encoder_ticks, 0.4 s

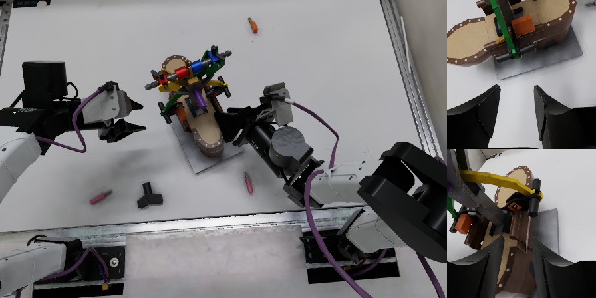R joints 43 89 18 67 12 30, 298 -49 122, 85 52 -6, 43 -76 -49, 36. L joints -8 78 50 -26 56 62, 290 139 147, 21 -87 -45, -97 -13 -21, 44. Camera -30 -28 804, 33 -1 -94, -7 -100 -1
2539,3056,2251,2814,2183,2386,36,1959,2937,2618,1753,2684,2756,44

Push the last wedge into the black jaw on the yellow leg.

2542,3020,2221,2845,2263,2378,36,1959,2937,2618,1753,2684,2756,44
